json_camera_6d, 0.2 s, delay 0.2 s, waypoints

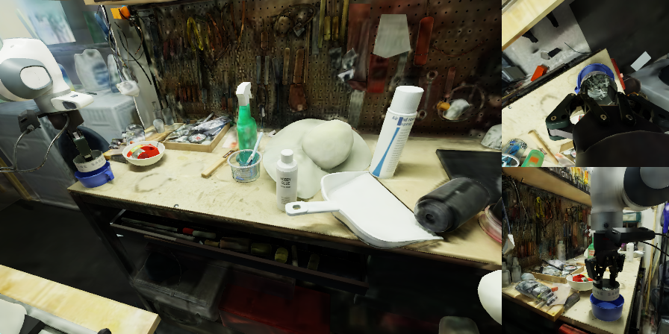R -527 -28 741, 7 83 55, -68 -37 64, 51. Camera 434, -7 -83 -55
{"arm": {"position": [-0.527, -0.028, 0.741], "rotation": [-0.732, 0.419, -0.537, -0.678, -0.366, 0.638], "gripper": 0.051}}

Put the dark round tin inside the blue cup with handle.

{"arm": {"position": [-0.526, -0.012, 0.749], "rotation": [-0.729, 0.419, -0.542, -0.681, -0.357, 0.639], "gripper": 0.088}}
